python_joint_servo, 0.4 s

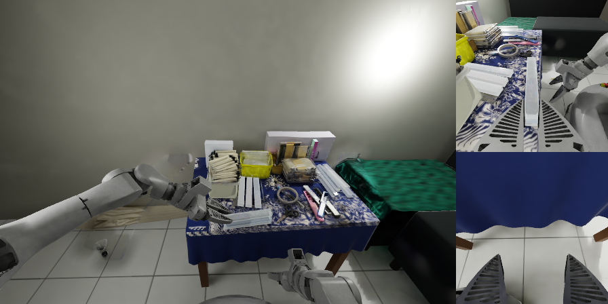R joints -68 1 0 -102 0 -55 1, 417 -217 -217, 49 2 -87, 0 -100 -3, 119. L joints 17 53 49 -99 -28 23 -52, 495 18 59, 11 -76 -65, -99 -14 0, 27. Base. Camera 41 26 633, 85 -1 -53, -2 -100 0
right.servo_j([-1.196, 0.019, 0.003, -1.789, -0.003, -0.957, 0.017])
right.gripper.move(0.119)
left.servo_j([0.295, 0.926, 0.861, -1.736, -0.486, 0.402, -0.899])
left.gripper.move(0.027)
base.move(0.000, 0.000, 0.000)

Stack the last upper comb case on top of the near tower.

left.servo_j([0.297, 0.917, 0.868, -1.718, -0.478, 0.386, -0.899])
left.gripper.move(0.020)
